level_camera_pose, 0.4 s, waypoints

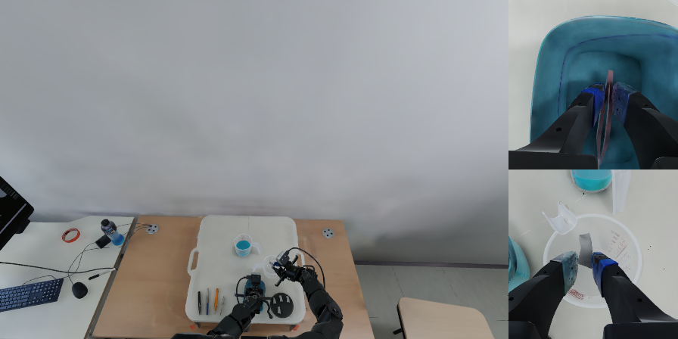R 129 1136 483, -64 58 51, 63 0 78, 11. L 40 1208 389, 4 85 52, 100 1 -8, 7. Camera 1238, 2 72 70, 100 -3 0
R532784371436558551563500578011 L510802347504585552600501492007

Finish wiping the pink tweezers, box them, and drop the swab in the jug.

R533784371437559551563500578000 L510801348504585553600500492000
